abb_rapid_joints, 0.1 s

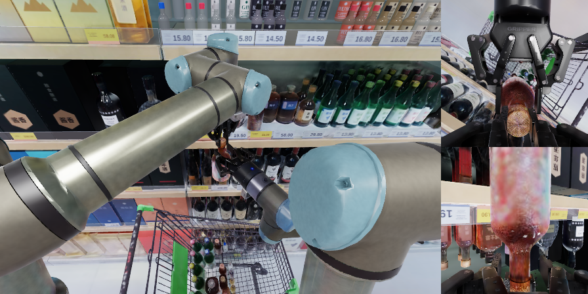R joints 92 -70 138 -248 -60 1, 514 -21 1410, 85 53 0, -53 85 0, 51. L joints 46 -76 72 -88 -90 -76, 522 -18 1440, 0 -1 -100, -54 84 -1, 26. Camera 5 13 1871, 75 -4 -66, -4 -100 1
T_ROB_R: MoveAbsJ [91.8,-69.9,137.9,-248.4,-59.8,0.6], vmax, fine, tool0;
T_ROB_R: g_MoveTo 50.5;
T_ROB_L: MoveAbsJ [45.9,-75.7,72.5,-88.0,-90.4,-76.0], vmax, fine, tool0;
T_ROB_L: g_MoveTo 26.0;

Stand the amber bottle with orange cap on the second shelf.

T_ROB_R: MoveAbsJ [92.9,-68.9,135.9,-247.4,-61.0,0.6], vmax, fine, tool0;
T_ROB_R: g_MoveTo 50.3;
T_ROB_L: g_MoveTo 0.3;
